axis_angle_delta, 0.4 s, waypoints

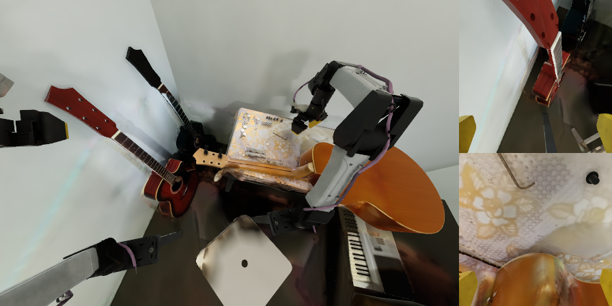R 356 -453 114, -22 -7 -97, 36 -93 -1, 94. L 275 361 309, 46 2 -89, 0 -100 -2, 94. Camera 50 -1 567, 44 -15 -88, -17 -98 9

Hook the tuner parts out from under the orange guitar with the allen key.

right position: -0.2 -0.6 -5.2; rotation: -0.34 0.94 -0.06 9.5
